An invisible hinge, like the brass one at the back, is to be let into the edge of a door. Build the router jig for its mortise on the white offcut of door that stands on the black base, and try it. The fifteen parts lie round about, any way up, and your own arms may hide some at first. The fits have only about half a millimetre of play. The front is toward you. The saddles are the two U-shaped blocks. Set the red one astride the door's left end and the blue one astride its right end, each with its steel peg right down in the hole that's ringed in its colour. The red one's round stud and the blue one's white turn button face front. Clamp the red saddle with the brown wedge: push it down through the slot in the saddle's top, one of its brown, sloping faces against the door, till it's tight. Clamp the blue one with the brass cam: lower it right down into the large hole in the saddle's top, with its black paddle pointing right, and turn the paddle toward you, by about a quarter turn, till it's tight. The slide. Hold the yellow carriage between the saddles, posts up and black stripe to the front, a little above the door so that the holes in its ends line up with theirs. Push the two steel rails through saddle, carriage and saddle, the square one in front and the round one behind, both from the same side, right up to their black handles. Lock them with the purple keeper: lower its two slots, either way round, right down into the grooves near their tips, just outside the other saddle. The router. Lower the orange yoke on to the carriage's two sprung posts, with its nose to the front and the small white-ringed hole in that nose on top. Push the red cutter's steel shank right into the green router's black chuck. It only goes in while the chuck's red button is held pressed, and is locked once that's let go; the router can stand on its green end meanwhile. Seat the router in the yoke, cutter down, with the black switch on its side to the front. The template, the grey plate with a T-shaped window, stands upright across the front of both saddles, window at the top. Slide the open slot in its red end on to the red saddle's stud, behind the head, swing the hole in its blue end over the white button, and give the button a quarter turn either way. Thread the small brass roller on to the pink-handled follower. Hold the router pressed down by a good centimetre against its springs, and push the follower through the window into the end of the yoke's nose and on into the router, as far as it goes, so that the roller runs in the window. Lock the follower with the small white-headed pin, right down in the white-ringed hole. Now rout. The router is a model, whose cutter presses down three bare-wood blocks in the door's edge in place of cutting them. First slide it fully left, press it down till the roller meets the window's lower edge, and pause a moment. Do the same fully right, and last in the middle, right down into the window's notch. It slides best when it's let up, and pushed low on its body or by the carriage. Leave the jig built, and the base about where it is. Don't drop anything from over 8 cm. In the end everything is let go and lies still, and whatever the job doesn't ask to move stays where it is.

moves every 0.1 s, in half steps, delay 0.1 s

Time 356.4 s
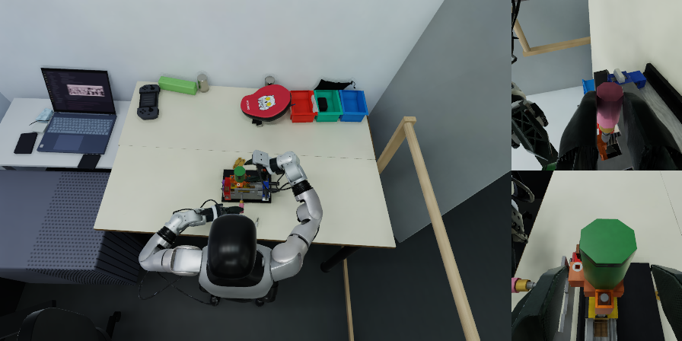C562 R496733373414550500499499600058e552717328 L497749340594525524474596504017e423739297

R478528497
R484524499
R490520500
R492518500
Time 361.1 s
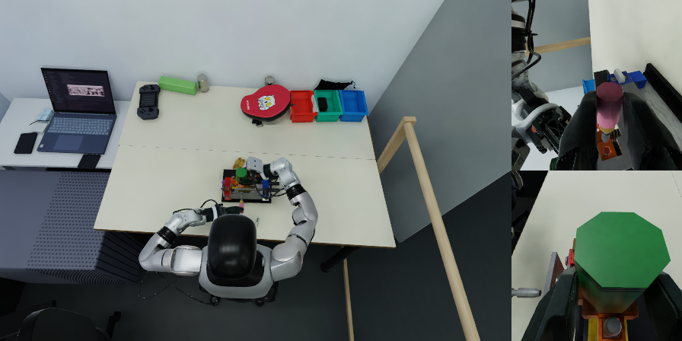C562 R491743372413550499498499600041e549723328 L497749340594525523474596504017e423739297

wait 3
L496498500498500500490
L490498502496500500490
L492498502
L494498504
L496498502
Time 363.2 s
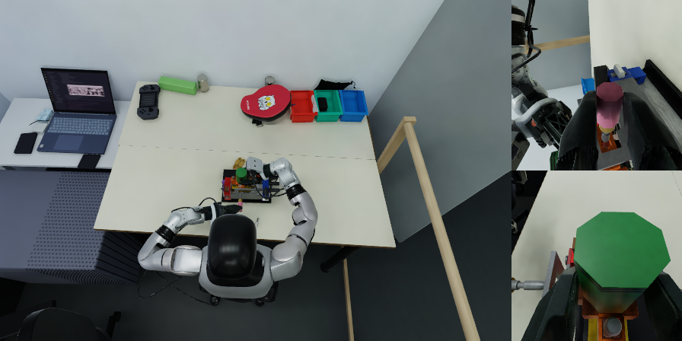C562 R491743372414550499498499600041e549723328 L495748341594525524473596503017e422738298

L503504514
L502502510
L502502506
L502500504
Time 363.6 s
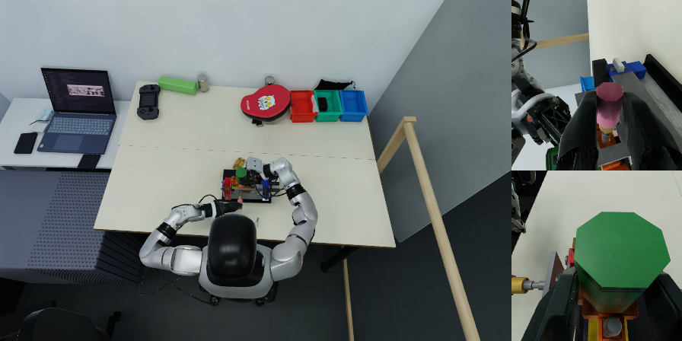C562 R491743372414550499499499600041e549723328 L495748344594526524473596502017e423738300

L504498502
L504498500
L504498500
hold
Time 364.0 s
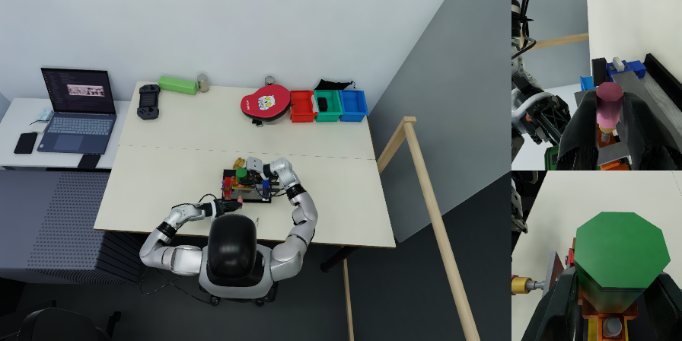C562 R491743372414550499499499600041e549723328 L495748344594526524473596502017e423738300

hold
hold
hold
hold
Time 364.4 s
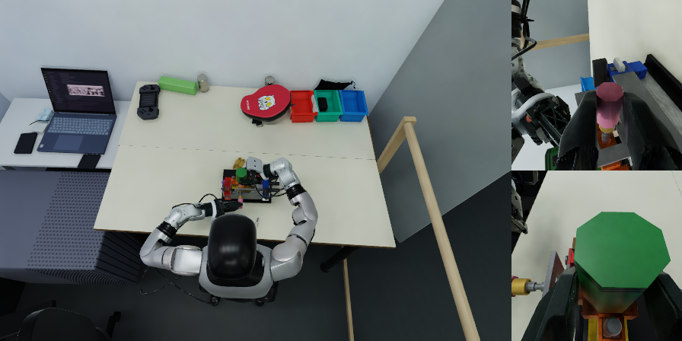C562 R491743372414550499499499600041e549723328 L496748344594525523474596502017e423738301

hold
L500500500498500498490
hold
L500500502
L500500504
L500500504
L500500504
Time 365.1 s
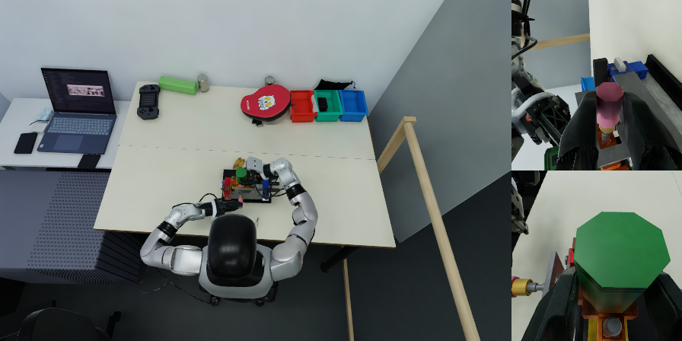C562 R491743372414550499499499600041e549723328 L496748345594525523474597501017e424738301

L500500504
L500500506
L500502510
L501502514
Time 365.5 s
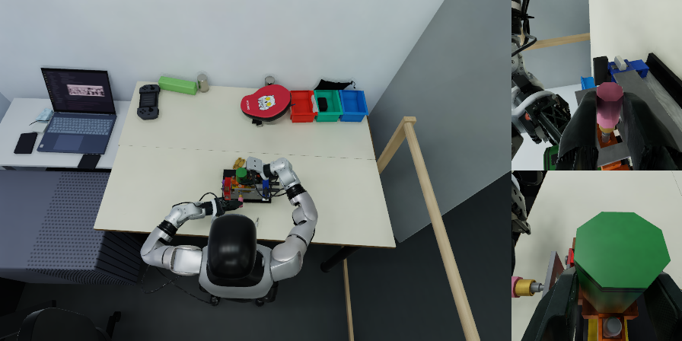C562 R491743372414550499499499600041e549723328 L496748346594525523474597501017e424738302

L499502512
L499500512
L499500514
L501500512
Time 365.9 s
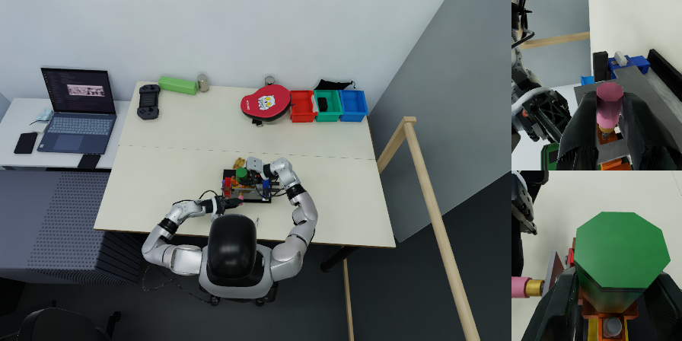C562 R491743372414550499499499600041e549723328 L496748348594525523474597501017e425738304

L501500512
L499500514
L498500510
L499500512
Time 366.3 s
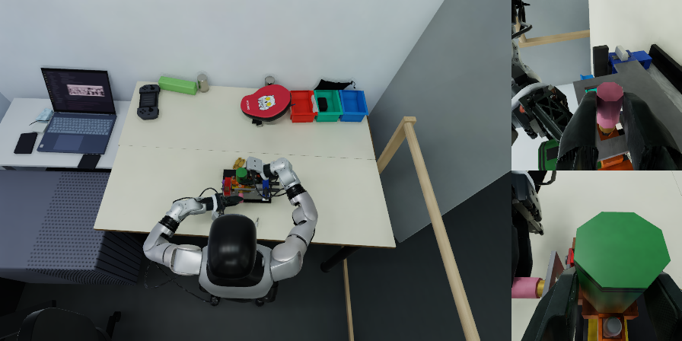C562 R491743372414550499499499600041e549723328 L496748350594525523474597501017e425738305

L501500514
L501500512
L498500510500496500490
L497500512
